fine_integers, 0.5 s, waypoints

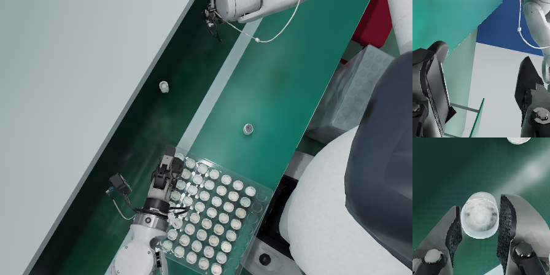R 514 -386 106, 42 -20 -89, -64 -76 -13, 26. L 383 61 263, 26 -93 -25, 15 -22 96, 46. Camera 266 103 1011, 9 -16 -98, -88 -48 0
51375,-38645,10625,28181,-10832,7331,2634,38284,6144,26343,17983,3255,1304,4577

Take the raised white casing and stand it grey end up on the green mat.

45127,-27844,16038,33587,-13770,8405,0,37733,2113,24601,17921,3213,1298,4706
